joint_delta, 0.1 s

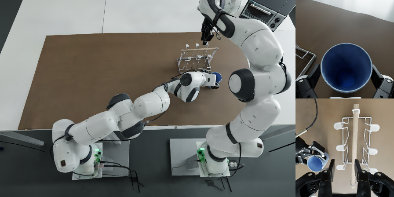R joints -16 17 23 -81 -3 87 -85, 598 -341 262, -18 4 -98, 98 7 -18, 39. L joints -76 62 12 -58 -34 172 22, 442 -440 78, 37 -71 -60, -89 -46 0, 87. Camera -149 -3 1074, 41 1 -91, -1 -100 -1

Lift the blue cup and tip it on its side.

R501505500505499497500499 L501498496497500502503501
